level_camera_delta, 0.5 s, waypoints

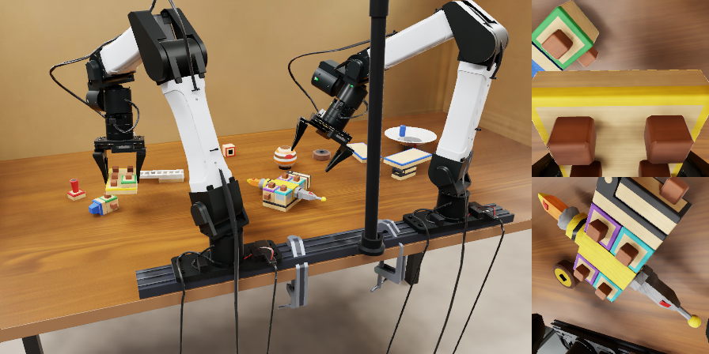R 106 402 1037, -52 84 -17, 85 51 -10, 95. L -322 420 956, -2 98 -18, 98 5 21, 63. Camera 517, 0 40 92, 100 1 0

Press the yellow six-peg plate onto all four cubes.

R525489507460546525501 L650464597510538500460
